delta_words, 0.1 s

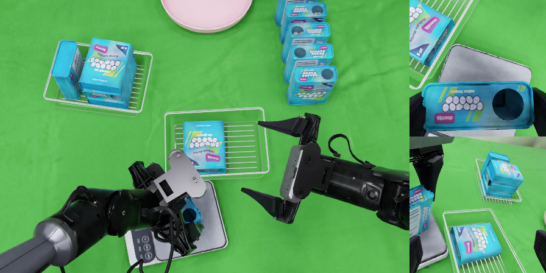R 81 748 278, -82 41 40, 26 -36 90, 99. L -35 835 226, 42 86 27, 54 1 -84, 81. Camera 948, 0 92 39, 100 0 0

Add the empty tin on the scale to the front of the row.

R right 0 open 1 L right 6 up 37 away 5 tipaway 2 cw 4 tipleft 1 close 6
